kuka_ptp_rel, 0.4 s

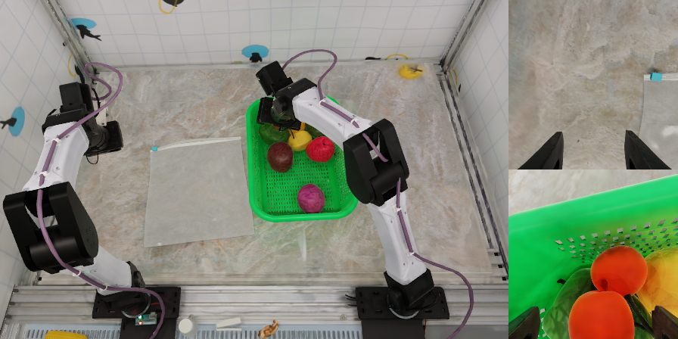R joints 32 131 110 -43 8 39, 477 -30 86, 46 11 -88, -11 -98 -18, 68. L joints 13 90 69 -43 0 1, 364 396 143, 44 11 -89, 23 -97 0, 34. Camera -177 -10 947, 50 4 -87, 1 -100 -4

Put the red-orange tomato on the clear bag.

R: GRIP(9.3)
L: GRIP(33.7)
